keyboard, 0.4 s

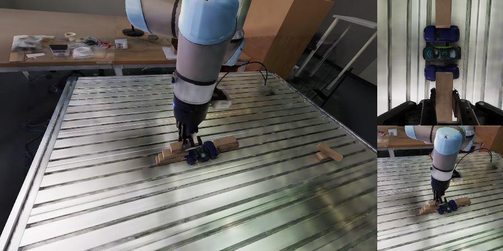R 28 339 254, -1 100 0, 32 1 -95, 25. Camera 415, 9 72 69, 99 -12 0

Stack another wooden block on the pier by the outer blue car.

> f7 w1 z20
